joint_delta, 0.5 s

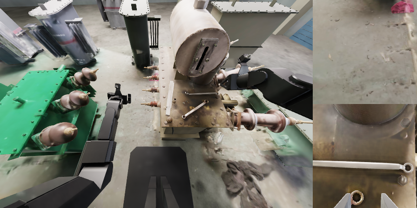R joints -44 68 60 -120 -75 -45 48, 536 -327 161, 59 6 -81, 6 -100 -3, 25. L joints 5 -8 0 85 -1 1 -34, 601 278 -26, 83 12 -55, 3 -99 -16, 99. Torso joints 40. Base. Camera 219 26 497, 51 0 -86, 0 -100 1

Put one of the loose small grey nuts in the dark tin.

R578388627398682275440506 B500500498
